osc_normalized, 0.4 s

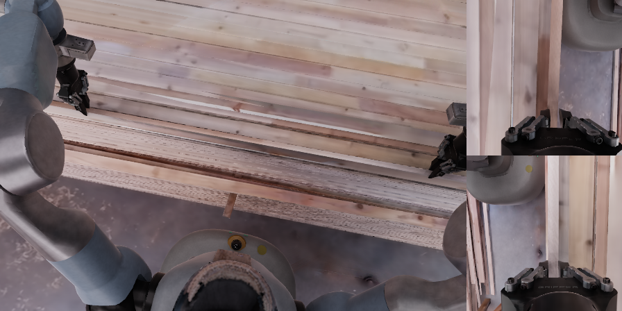R 401 -457 799, -29 0 -96, 96 1 -29, 16. L 397 461 799, -29 -1 -96, -96 -1 29, 16. Camera 140 8 1628, 25 5 -97, 19 -98 0

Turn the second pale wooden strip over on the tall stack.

[0.000, 0.000, -0.038, 0.000, 0.000, 0.000, 1.00, 0.003, -0.001, -0.039, 0.000, 0.000, 0.000, 0.99]
